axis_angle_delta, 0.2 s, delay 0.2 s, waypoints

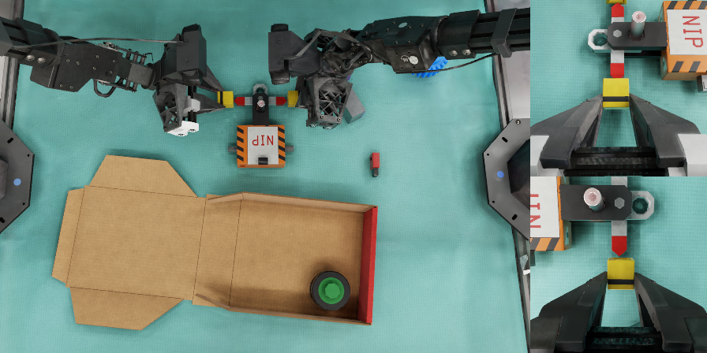R 147 -68 30, 1 37 -93, 100 0 1, 23. L 145 71 27, 3 -73 -69, -100 -3 -1, 23. Camera -160 13 786, 22 -2 -98, -1 -100 2

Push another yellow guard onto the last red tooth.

right position: -0.1 0.0 -0.4; rotation: -0.53 0.64 0.55 1.1; gripper: 0.0
left position: -0.1 -0.1 -0.6; rotation: 0.89 0.06 -0.46 1.1; gripper: 0.0
